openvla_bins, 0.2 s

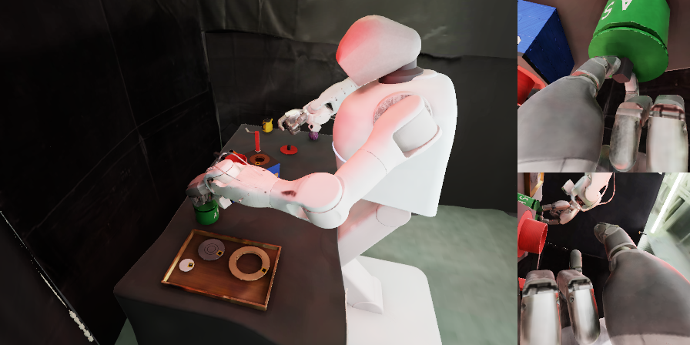R 127 -187 1242, -27 64 -72, 90 -10 -43, 34, tips -47 -73 198, -44 -116 198, -24 -78 95, -3 -79 90, 15 -86 80. L -197 100 1072, -4 64 77, -100 -4 -2, 13, tips -43 83 192, -44 107 193, -26 77 97, -6 78 92, 12 85 81. Camera 784, 0 -82 -58

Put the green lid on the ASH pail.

128 128 128 128 128 128 96 128 128 128 128 128 128 128 128 128 128 128 128 128 128 128 128 130 129 128 128 128 0 128 128 128 128 128 128 128 128 128 128 128 128 128 128 128
